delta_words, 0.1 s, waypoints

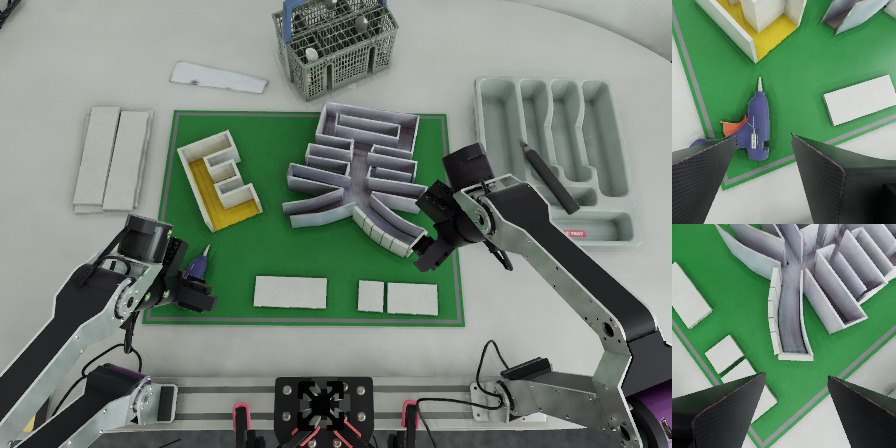R 175 751 261, -18 97 18, 69 -1 73, 59. L -245 768 188, 9 95 29, 94 1 -33, 49. Camera 861, 1 94 35, 100 -1 0

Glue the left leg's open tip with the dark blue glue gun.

R down 1 tipaway 0 open 1 L left 12 down 6 near 11 tipright 1 open 1
